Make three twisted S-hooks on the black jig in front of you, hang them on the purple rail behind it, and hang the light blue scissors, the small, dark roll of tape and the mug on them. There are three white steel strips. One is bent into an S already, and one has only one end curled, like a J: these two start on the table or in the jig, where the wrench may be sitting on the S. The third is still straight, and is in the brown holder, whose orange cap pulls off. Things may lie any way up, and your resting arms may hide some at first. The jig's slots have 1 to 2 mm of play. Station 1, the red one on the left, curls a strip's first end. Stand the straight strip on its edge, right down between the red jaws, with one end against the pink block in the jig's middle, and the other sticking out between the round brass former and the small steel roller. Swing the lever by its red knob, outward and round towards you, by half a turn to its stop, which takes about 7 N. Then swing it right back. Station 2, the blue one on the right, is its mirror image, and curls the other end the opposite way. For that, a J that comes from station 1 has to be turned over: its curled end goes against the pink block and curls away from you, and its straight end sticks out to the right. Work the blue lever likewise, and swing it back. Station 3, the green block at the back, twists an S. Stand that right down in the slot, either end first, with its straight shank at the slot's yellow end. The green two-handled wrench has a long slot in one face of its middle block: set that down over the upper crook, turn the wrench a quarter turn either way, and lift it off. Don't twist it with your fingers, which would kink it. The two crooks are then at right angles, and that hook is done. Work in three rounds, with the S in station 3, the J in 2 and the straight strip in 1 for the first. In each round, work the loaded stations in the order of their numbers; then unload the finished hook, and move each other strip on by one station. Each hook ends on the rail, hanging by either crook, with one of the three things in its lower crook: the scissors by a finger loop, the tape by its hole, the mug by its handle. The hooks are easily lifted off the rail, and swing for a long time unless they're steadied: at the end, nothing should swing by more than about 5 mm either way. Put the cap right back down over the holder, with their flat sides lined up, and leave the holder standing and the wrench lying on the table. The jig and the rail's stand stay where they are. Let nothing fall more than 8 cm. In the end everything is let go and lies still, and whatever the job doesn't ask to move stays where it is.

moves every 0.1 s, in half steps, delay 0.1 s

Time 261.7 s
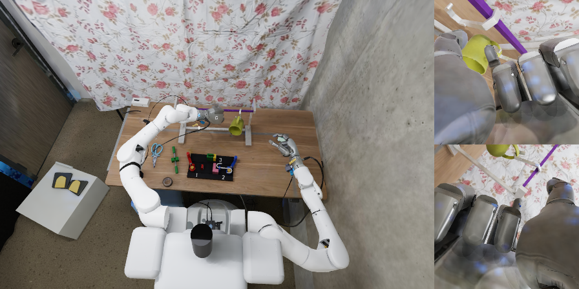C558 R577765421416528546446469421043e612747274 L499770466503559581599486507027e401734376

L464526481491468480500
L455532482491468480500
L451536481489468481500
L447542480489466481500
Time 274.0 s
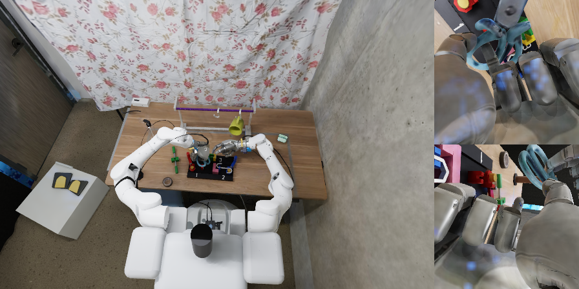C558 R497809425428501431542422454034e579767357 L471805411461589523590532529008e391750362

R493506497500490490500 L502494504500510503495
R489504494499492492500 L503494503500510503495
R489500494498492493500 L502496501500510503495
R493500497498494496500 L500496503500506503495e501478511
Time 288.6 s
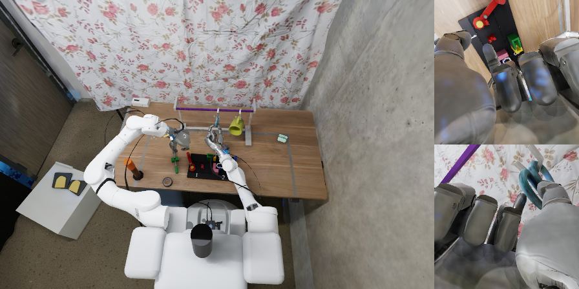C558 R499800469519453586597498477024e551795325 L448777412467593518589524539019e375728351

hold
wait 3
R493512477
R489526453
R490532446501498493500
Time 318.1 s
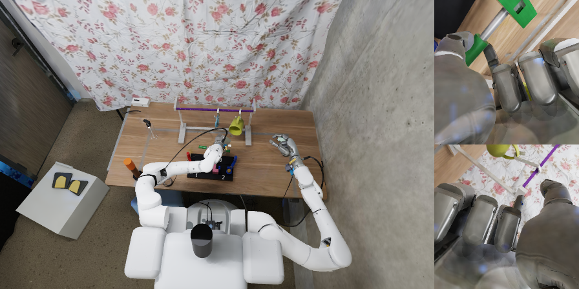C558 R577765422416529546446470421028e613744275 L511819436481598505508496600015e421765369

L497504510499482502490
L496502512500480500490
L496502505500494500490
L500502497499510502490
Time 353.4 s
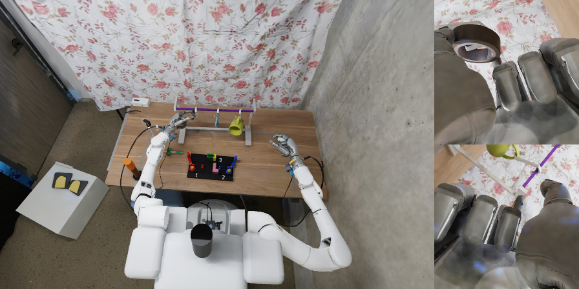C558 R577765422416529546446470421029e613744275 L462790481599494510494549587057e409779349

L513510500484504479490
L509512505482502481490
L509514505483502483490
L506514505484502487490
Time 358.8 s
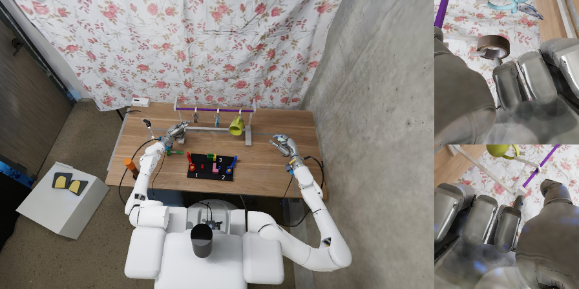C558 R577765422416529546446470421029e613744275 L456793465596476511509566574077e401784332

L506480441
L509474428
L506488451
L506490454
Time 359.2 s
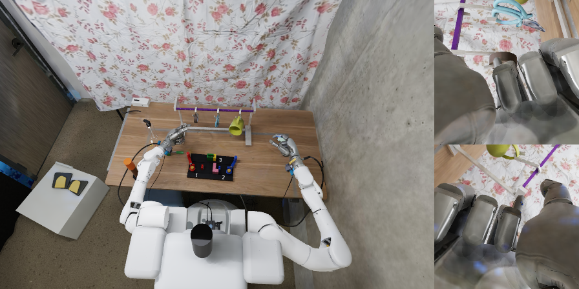C558 R577765422416529546446470421029e613744275 L457788454596476511509566574077e397784322

L506486451
L509482448
L507488457
L505492468
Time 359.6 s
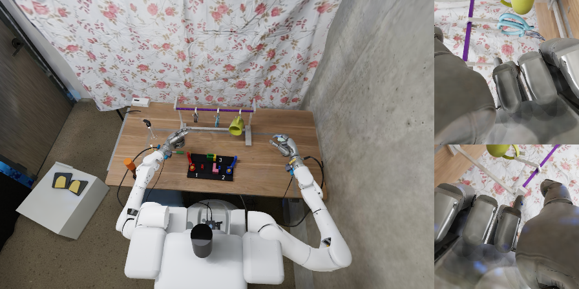C558 R577765422416529546446470421029e613744275 L458785445596476511509567574077e395784314

L502496476
L502496478
L502496481
L501496483
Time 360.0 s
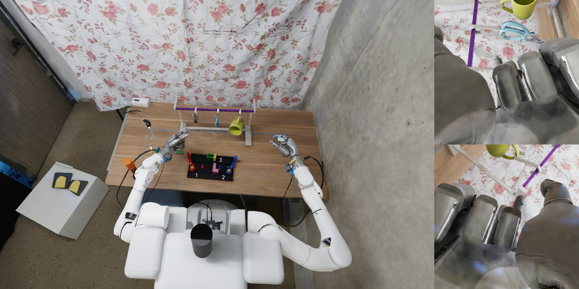C558 R577765422416529546446470421029e613744275 L459783441596476511509567574077e394784309

L500496484
L501496486
L501496486
L502498488
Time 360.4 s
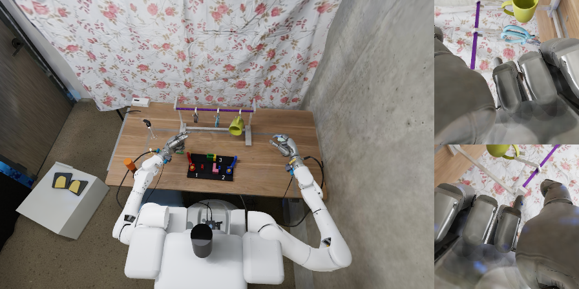C558 R577765422416529546446470421029e613744275 L459782438596476511509567574077e393783307

L501500496
hold
hold
hold
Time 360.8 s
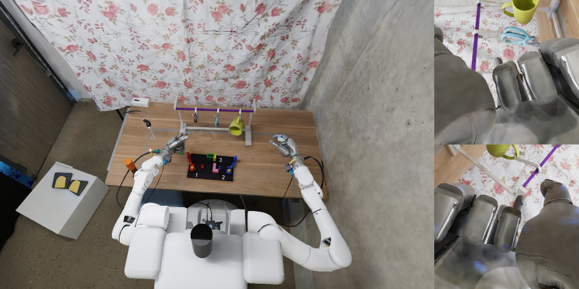C558 R577765422416529546446470421029e613744275 L459782437596476511509567574077e393783305

hold
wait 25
L508478493
L514458489
L524428480
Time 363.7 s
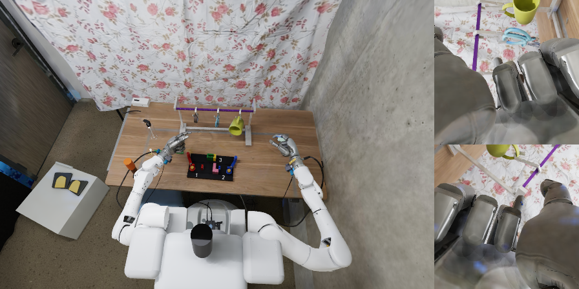C558 R577765422416529546446470421029e613744275 L461780436596476511509567574077e393783305

L530414475
L527420476
L519436482
L509466492
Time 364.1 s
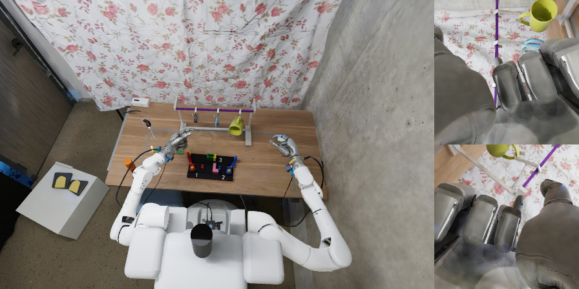C558 R577765422416529546446470421029e613744275 L466765432596476511509567573077e391782305

L501484498
hold
hold
hold
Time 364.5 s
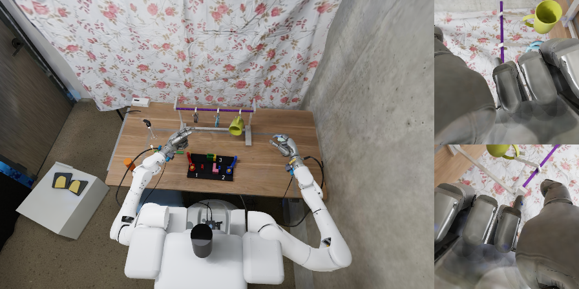C558 R577765422416529546446470421029e613744275 L467762431596476511509567574077e391782306

hold
hold
hold
hold
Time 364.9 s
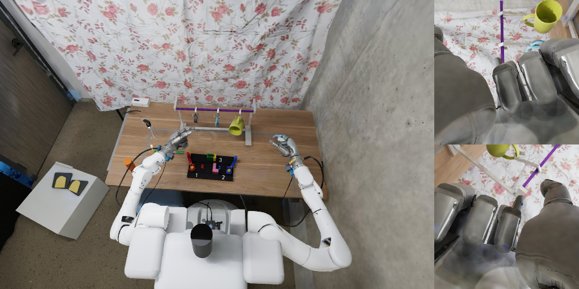C558 R577765422416529546446470421029e613744275 L467762431596476511508567574077e391782306

hold
hold
hold
hold
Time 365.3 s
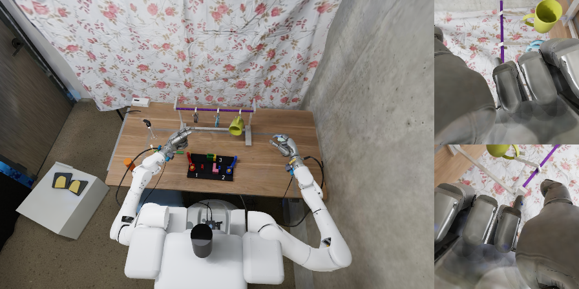C558 R577765422416529546446470421029e613744275 L466762431596476511508567574077e391782306

hold
hold
hold
hold
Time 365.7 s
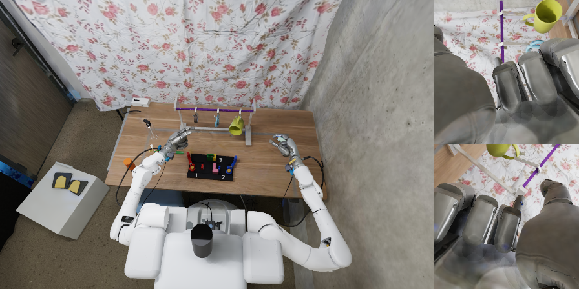C558 R577765422416529546446470421029e613744275 L466762431596476511508567574077e391782306

done
